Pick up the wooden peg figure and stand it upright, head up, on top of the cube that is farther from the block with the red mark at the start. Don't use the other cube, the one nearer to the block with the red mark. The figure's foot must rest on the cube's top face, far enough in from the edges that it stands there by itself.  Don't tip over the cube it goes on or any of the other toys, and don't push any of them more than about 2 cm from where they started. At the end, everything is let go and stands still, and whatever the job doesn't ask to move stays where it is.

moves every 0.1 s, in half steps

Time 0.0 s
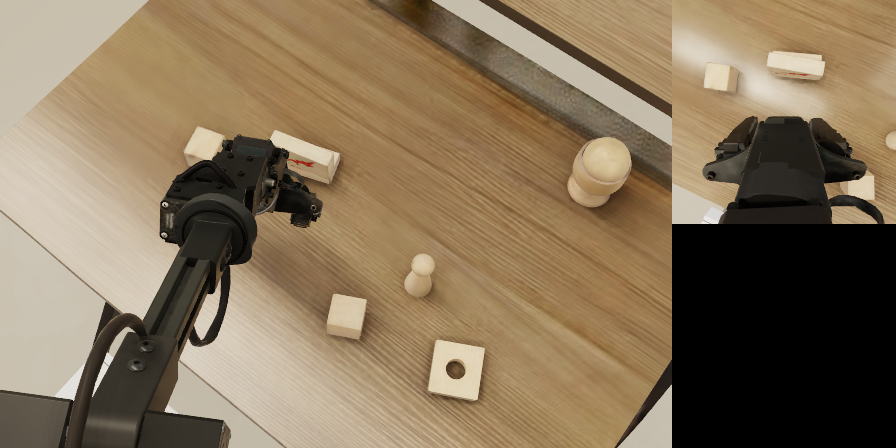C567 R485671330505594534403496525050

R516496493494500500491
R530496476486500503491
R550488471484500503494
R568480467484504503500
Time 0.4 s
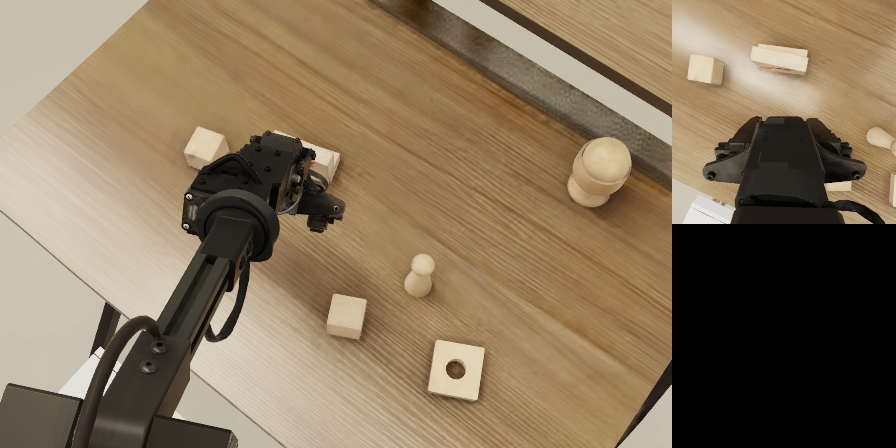C567 R491670327504596527402498522042

R570482465486506503500
R570482465486506505500
R568484463484504505500
R570482465486504503500
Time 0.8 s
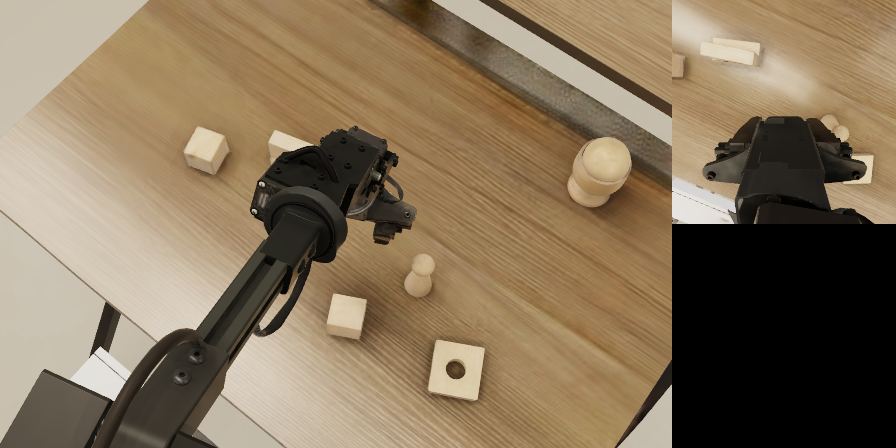C567 R504665322504598519403500523042

R564488464486504505500
R554494466486502505500
R544498471486502505500
R532500476488502503500
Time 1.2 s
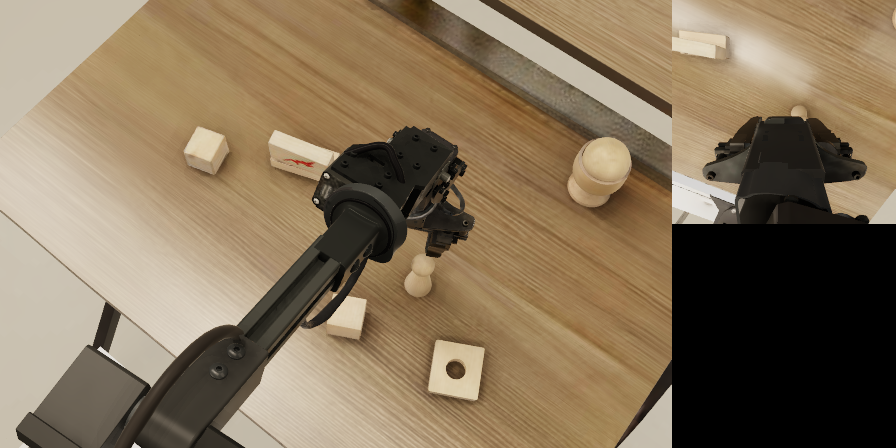C567 R514663318503599512403500525042

R525508480488502503500
R519516481488500503500
R515518481488500503500
R513514481488500503500
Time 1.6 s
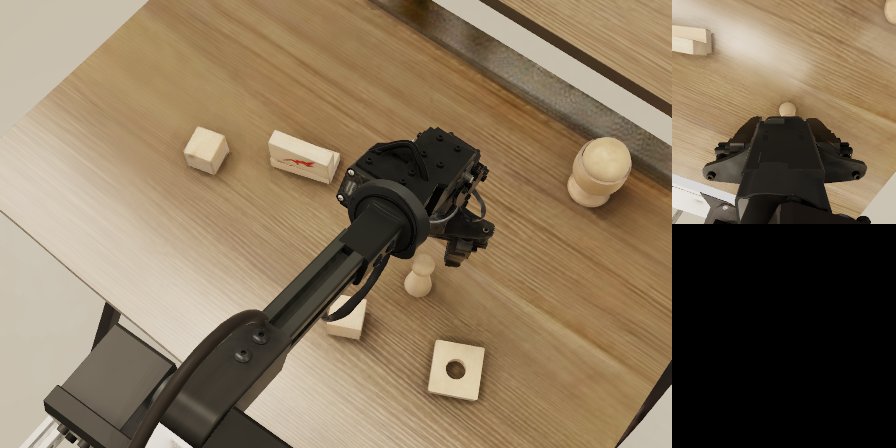C567 R518665317503600507403501525042

R511510485490500503500
R507514486490500505500
R501518486490498505500
R499516486492500503500
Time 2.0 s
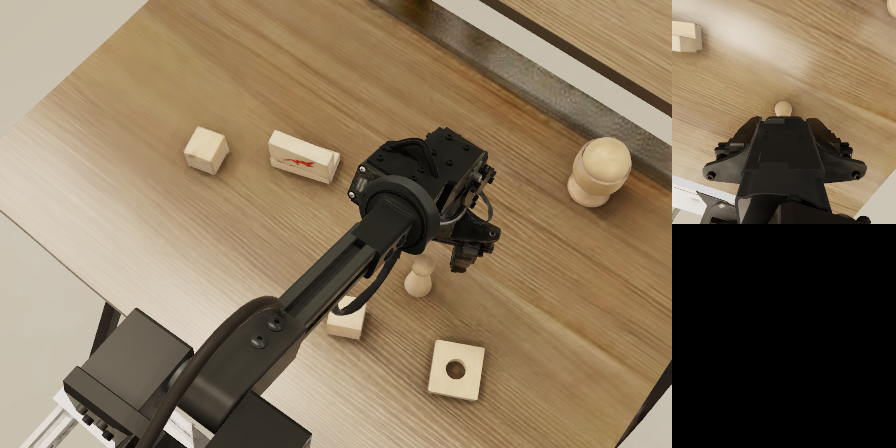C567 R519667316502600503403501525042

R499510488494500502500
R499506488
R499504488
R499504488
R499504490
R499504490
R499504488
R497504488
R499504488
R497504488
R499504488
R499504488
R499504488
R493514486
R489526481
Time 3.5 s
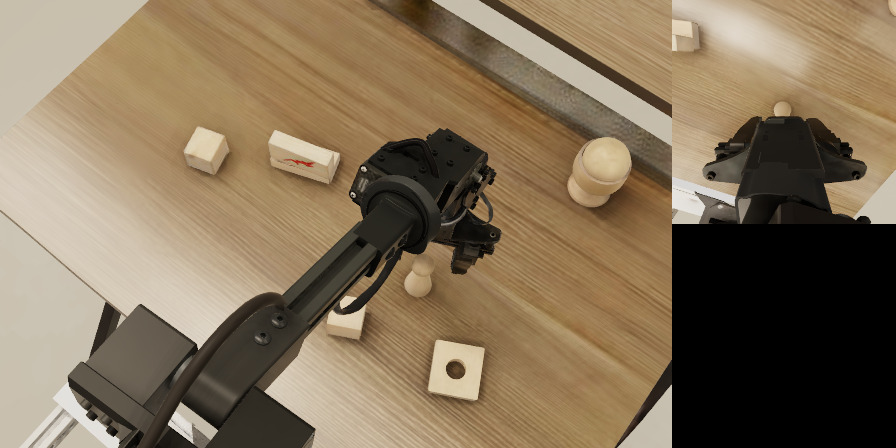C567 R519668316502600503403501525042

R491534483
R491540483494500504500
R493534486494500502500
R495526486494500502500
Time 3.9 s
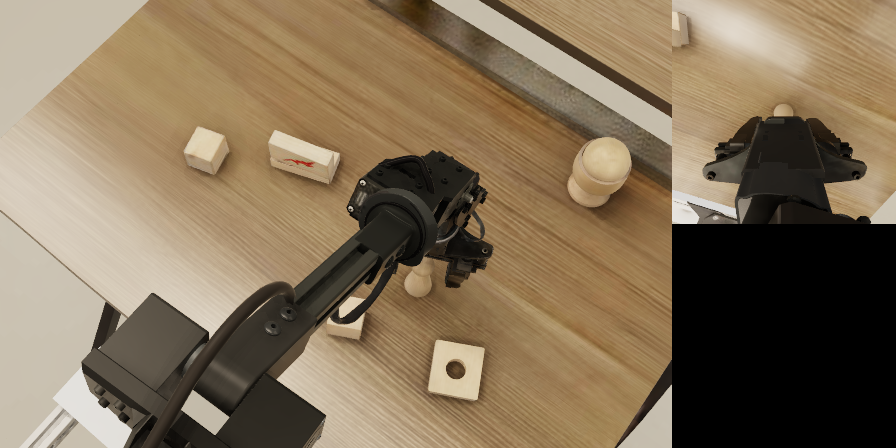C567 R518674315502600503403501525042

R495518488
R495512488
R497508488496500502471
R497506488496500502471
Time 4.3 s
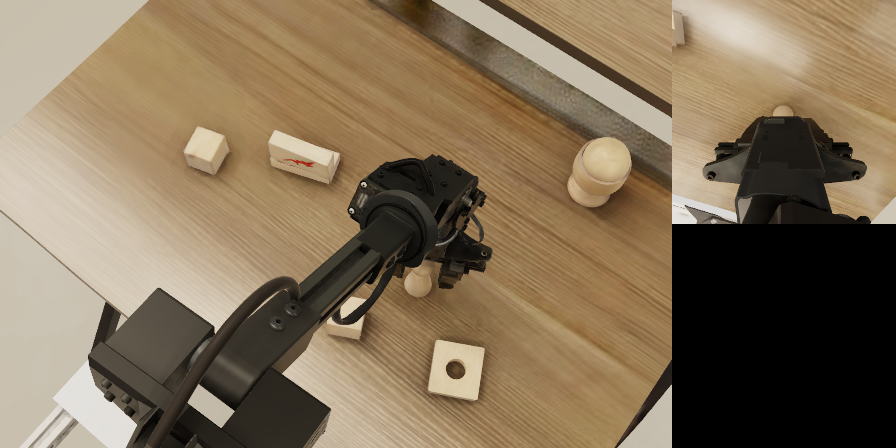C567 R518675315502600503403502525025

R497506488496500504483
R497504488496500502494
R495504486496500502494
R495506486494500504494
R495488488496500502504
R495472488
R497446488
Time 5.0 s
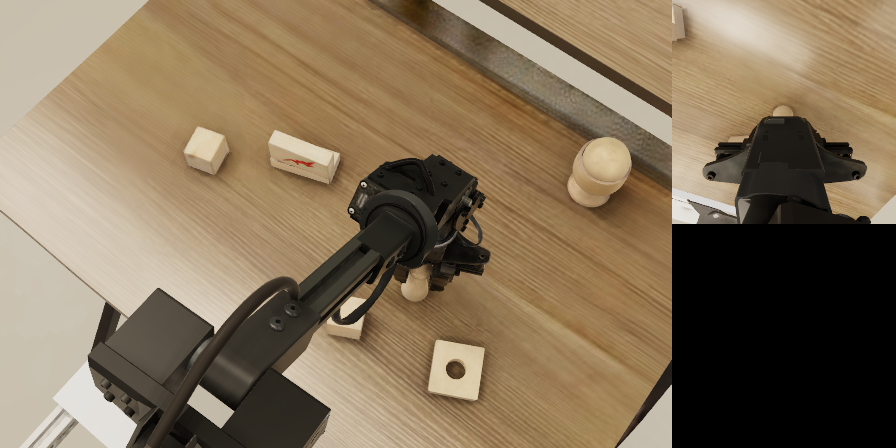C567 R517674314500600500403500525019

R497432488
R502448494
R500480494
R499498490
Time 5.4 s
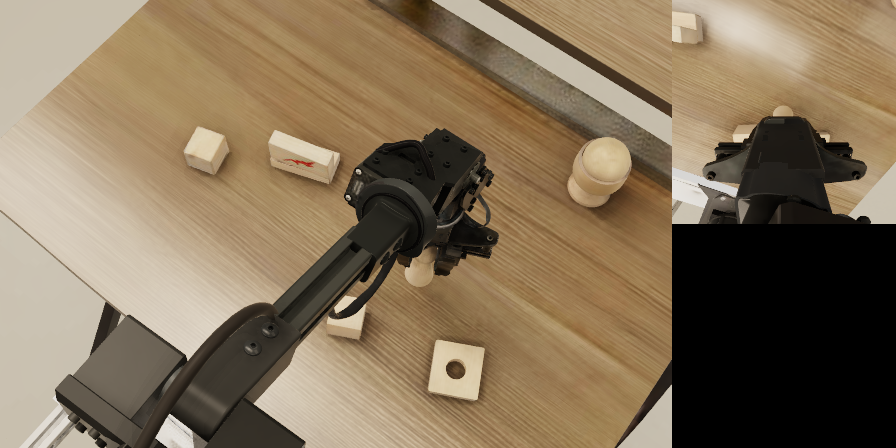C567 R518666315501600502403501524019

R497502488
R497502490
R497502490
R499502488
R499502488
R497500490
R497500490
R497502490
R497502488494500504500
R497502490
R499500490
R497502490
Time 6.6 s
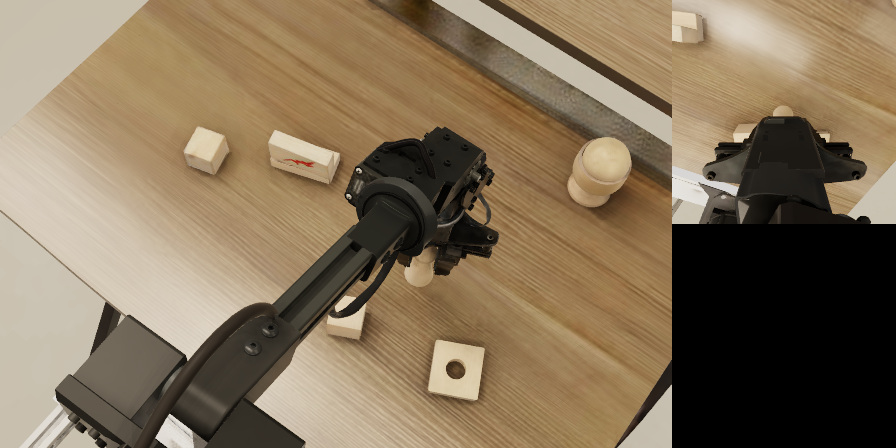C567 R518666315501600501403501524019

R497500490
R487496485
R477492480498498502500
R454488469
R439482464496496502500
R448484471
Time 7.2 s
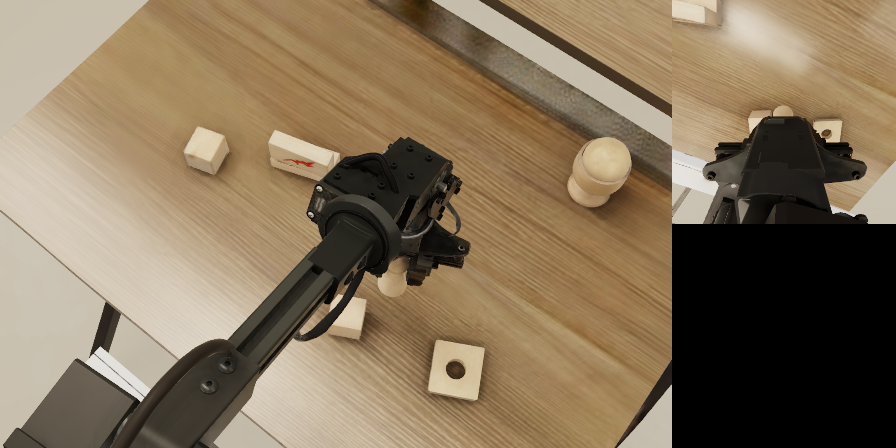C567 R511663311501600502403501523019

R458490473
R460498473
R462500472496496502500
R473500480
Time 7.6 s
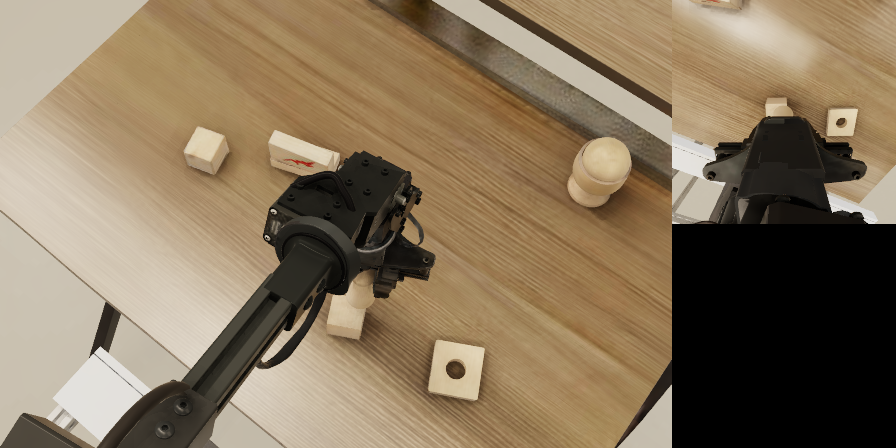C567 R504662308501600502402500522019

R481508483
R487516485
R489518487
R491516489498498500500
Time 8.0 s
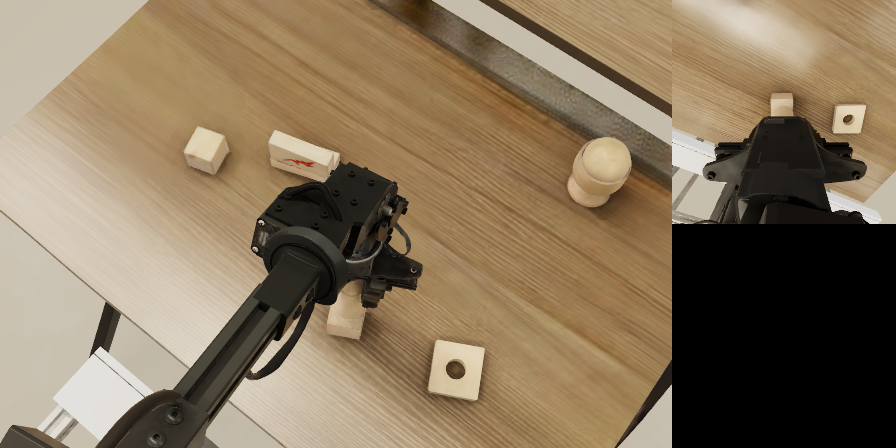C567 R502664307500600501402500521019

R491514489
R493516488
R497516490
R495514488494498502500
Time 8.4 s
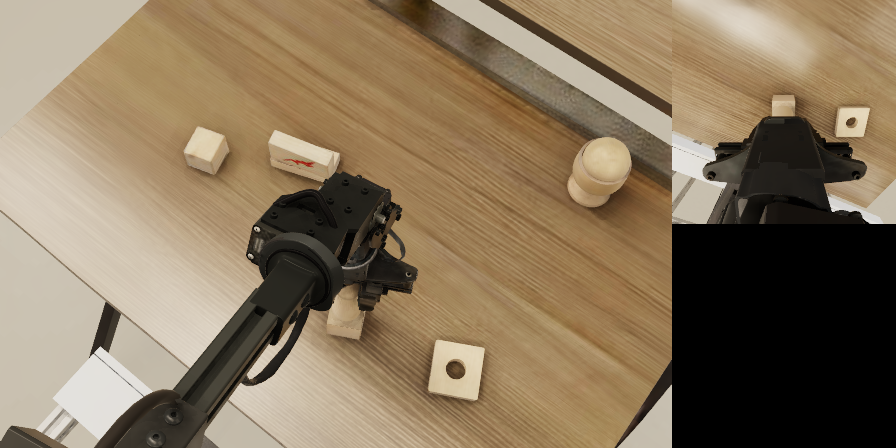C567 R502665307501600502402501521019

R495508488
R497506490
R497504488
R497502490
R495502490
R497504488
R497504490
R495504490
R495504490
R497504490
R497502490
R497502490
R497510490
R497516490
R495518488
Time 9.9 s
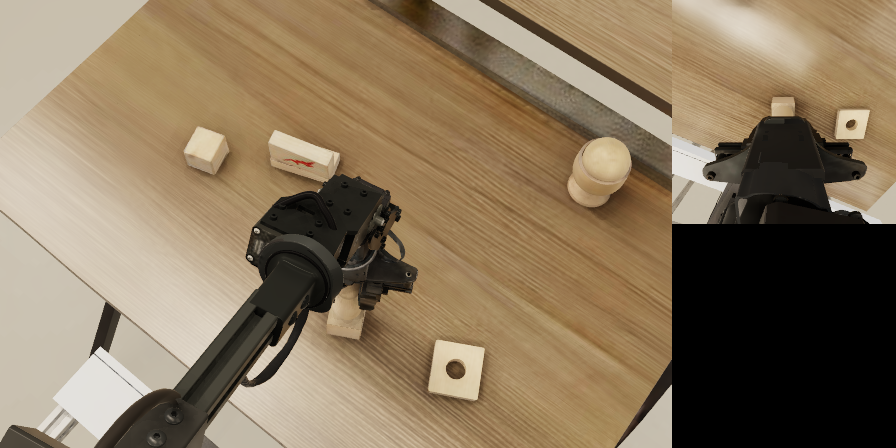C567 R502666307502600503402501521019

R495518488
R497514490
R495514490
R495510490
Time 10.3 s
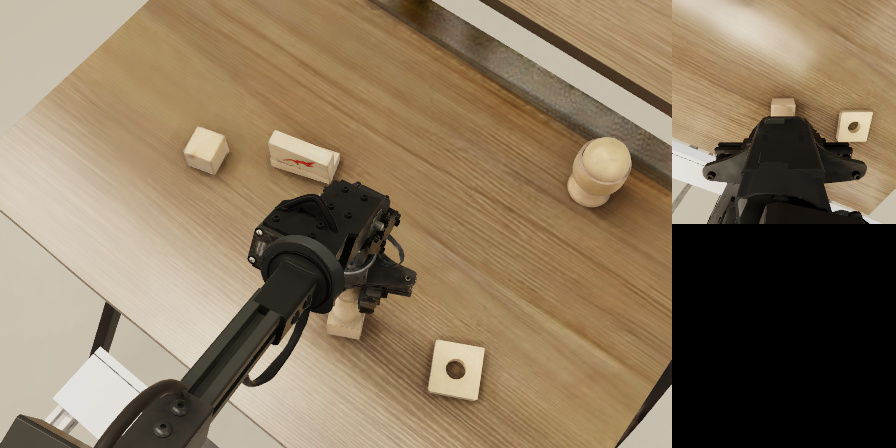C567 R502668307502600503402501521019

R495508488
R495506488496498502518
R495506488496498502518
R495506488496500502512
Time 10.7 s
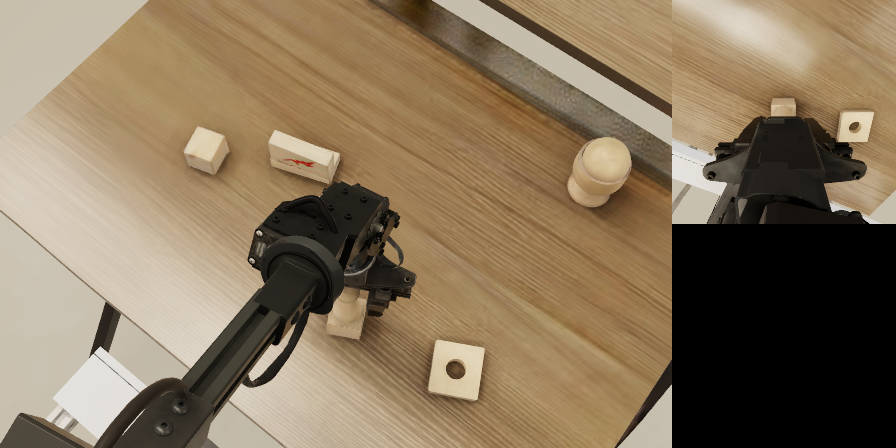C567 R502668307502600503402501520035

R497504490
R497504490
R495504488
R495504490
R495492490496500502506
R497480490496500502506
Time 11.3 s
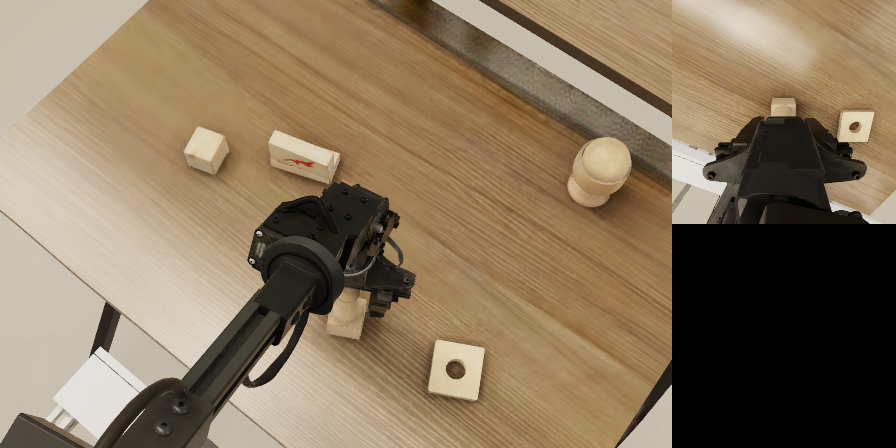C567 R502668307501600502402501520039

R497460492498498502512
R497448492496498500510
R498440494498500500506
R500438494
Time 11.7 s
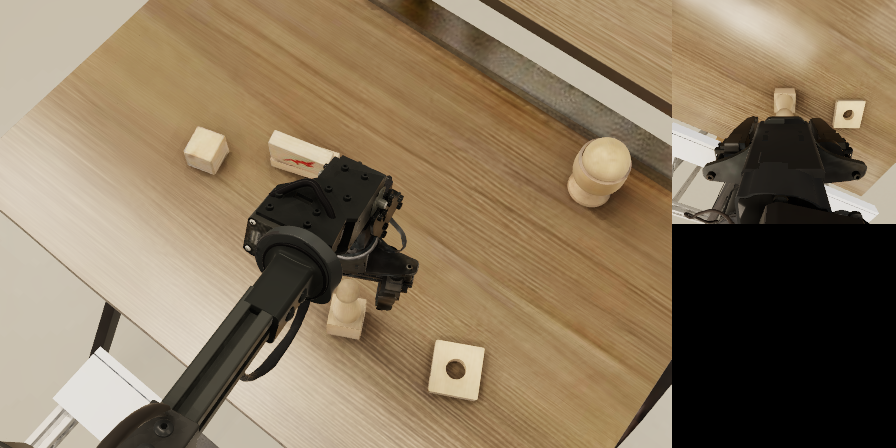C567 R501659306500600499402500520049

R499464492
R498486494
R497500492
R497502490
R497502490
R497500490
R497500490
R497502492
R497502490
R497500492
R497502490
R497500490
R497502490
R497500492
R497500492
R497502490
R495502490
R497500490
R497502490
R497502490
R497502490
R497500492
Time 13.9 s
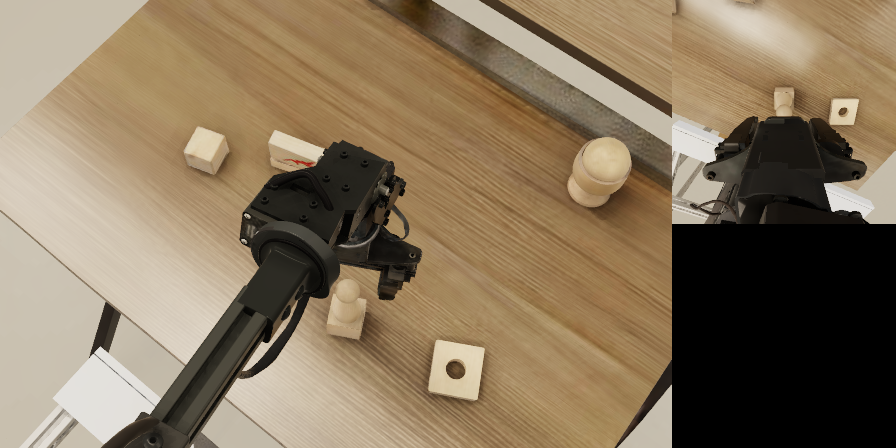C567 R501656307500600500402500520049

R497500490
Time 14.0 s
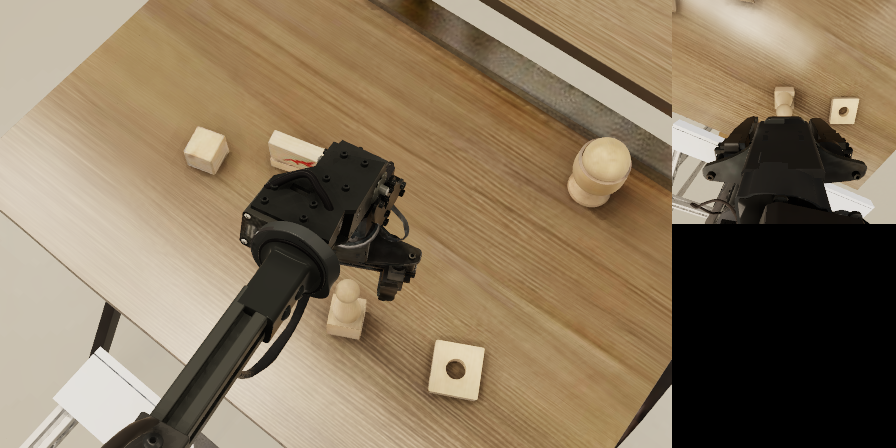C567 R501656306500600500402500520049

done
